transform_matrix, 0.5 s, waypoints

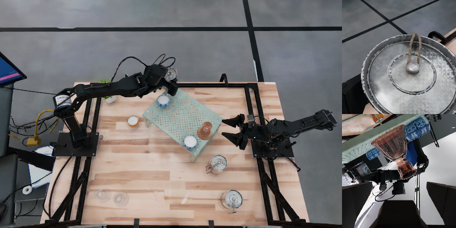R 15 -214 228, 21 98 -2, -86 19 47, 80. L 269 25 238, 67 -53 -51, -62 -78 -1, 75. Camera -312 11 1056, 43 0 -90, 1 -100 0
right matrix: -0.461 -0.863 0.207 0.015 0.082 0.191 0.978 -0.214 -0.883 0.468 -0.018 0.228; gripper: 0.080
left matrix: 0.400 -0.622 0.673 0.269 -0.324 -0.783 -0.532 0.025 0.858 -0.005 -0.514 0.238; gripper: 0.075

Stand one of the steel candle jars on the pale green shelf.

right matrix: -0.462 -0.863 0.206 0.015 0.081 0.191 0.978 -0.214 -0.883 0.469 -0.018 0.228
left matrix: 0.332 -0.762 0.556 0.229 -0.392 -0.647 -0.654 -0.020 0.858 -0.001 -0.513 0.215; gripper: 0.034
